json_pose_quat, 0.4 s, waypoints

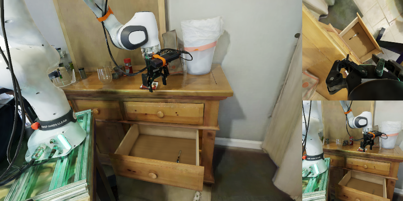R 452 74 44, 8 1 -100, -95 -30 -8, 87. Camera 224 -584 354, 24 85 -47, 94 -32 -11
{"arm": {"position": [0.452, 0.074, 0.044], "rotation": [0.027, -0.806, 0.590, -0.028], "gripper": 0.087}}

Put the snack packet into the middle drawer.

{"arm": {"position": [0.424, 0.160, 0.105], "rotation": [0.106, -0.887, 0.447, -0.054]}}
